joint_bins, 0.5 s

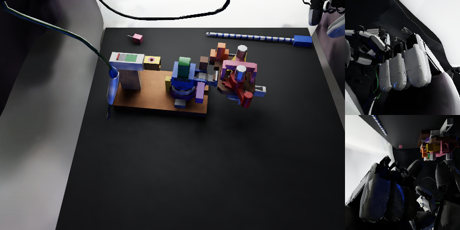R joints -17 -74 124 90 -58 -122, 524 -217 143, -44 81 -39, -89 -43 13, 22, tips 40 96 67, 43 48 72, 23 74 4, 38 72 -10, 49 71 -26. L joints 2 -92 91 84 -7 -7, 563 -108 219, -14 -54 -83, 61 -71 35, 27, tips 34 -99 74, 34 -45 76, 17 -76 7, 31 -76 -4, 42 -80 -24. Camera 138 46 463, 56 0 -83, -4 -100 -3

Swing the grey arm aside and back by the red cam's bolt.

128 128 128 128 128 128 70 128 128 128 128 128 128 128 128 128 128 128 128 128 128 128 126 131 123 198 72 93 89 128 128 128 128 128 128 128 128 128 128 128 128 128 128 128
